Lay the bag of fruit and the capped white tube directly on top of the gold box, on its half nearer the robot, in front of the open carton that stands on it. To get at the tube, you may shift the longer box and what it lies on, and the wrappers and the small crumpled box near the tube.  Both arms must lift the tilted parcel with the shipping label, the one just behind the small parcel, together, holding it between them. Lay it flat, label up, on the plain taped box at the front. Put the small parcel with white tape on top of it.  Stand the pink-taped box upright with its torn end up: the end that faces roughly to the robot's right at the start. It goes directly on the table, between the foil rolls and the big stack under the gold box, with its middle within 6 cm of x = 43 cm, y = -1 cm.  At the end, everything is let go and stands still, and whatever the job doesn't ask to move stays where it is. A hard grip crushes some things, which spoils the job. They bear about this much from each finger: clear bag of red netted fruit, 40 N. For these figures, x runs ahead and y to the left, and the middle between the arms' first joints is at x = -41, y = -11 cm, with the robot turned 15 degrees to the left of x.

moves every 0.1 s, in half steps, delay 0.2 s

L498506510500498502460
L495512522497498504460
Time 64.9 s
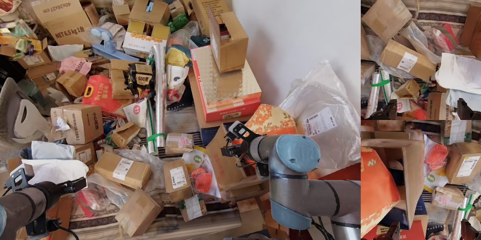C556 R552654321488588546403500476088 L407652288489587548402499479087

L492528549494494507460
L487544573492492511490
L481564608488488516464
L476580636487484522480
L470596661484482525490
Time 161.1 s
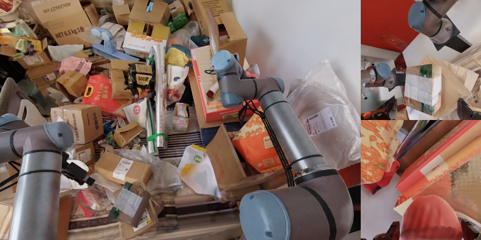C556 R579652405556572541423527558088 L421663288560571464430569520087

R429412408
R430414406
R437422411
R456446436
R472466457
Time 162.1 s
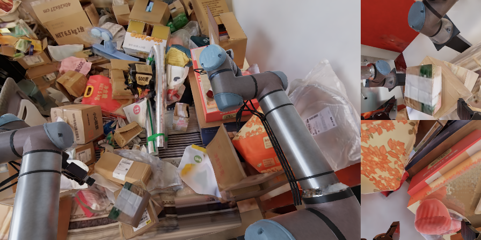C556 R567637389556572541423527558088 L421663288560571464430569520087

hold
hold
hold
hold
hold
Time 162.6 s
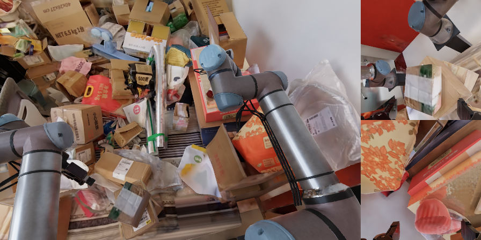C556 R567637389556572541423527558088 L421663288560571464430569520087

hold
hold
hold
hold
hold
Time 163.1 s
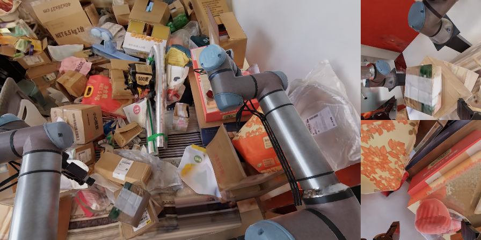C556 R567637389556572541423527558088 L421663288560571464430569520087

hold
hold
hold
hold
hold
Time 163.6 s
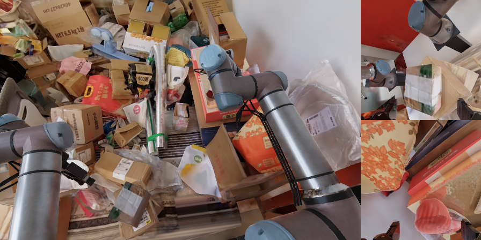C556 R567637389556572541423527558088 L421663288560571464430569520087

done
